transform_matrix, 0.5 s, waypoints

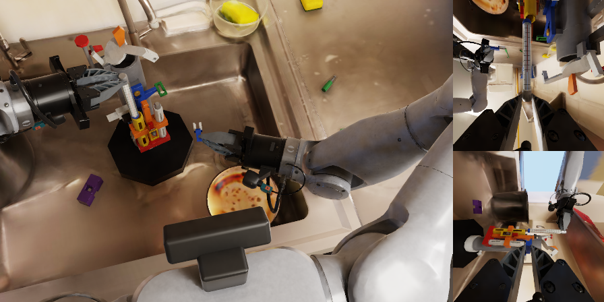R 348 -26 310, 46 89 0, -1 1 100, 7. L 425 102 444, 27 -92 -27, 96 28 1, 15. Camera -71 19 1115, 43 -9 -90, -21 -98 0
right matrix: -0.886 -0.011 0.463 0.348 0.463 0.008 0.886 -0.026 -0.013 1.000 -0.002 0.310; gripper: 0.007
left matrix: -0.068 0.959 0.274 0.425 0.260 0.282 -0.923 0.102 -0.963 0.008 -0.269 0.444; gripper: 0.015

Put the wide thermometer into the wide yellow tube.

right matrix: -0.891 -0.026 0.453 0.349 0.454 -0.019 0.891 -0.025 -0.014 0.999 0.029 0.314; gripper: 0.000
left matrix: -0.042 0.965 0.258 0.428 0.269 0.260 -0.927 0.098 -0.962 0.031 -0.271 0.443; gripper: 0.000
